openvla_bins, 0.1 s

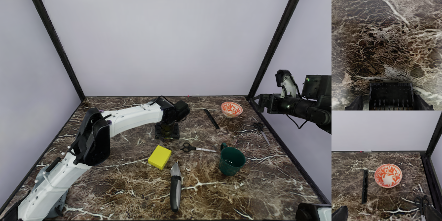R 394 -41 577, -11 -24 96, 99 -1 12, 91. L 5 131 721, -1 51 86, 100 1 1, 60. Camera 581, -1 -76 -65

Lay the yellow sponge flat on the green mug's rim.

128 128 128 128 128 128 255 129 120 121 133 132 129 168
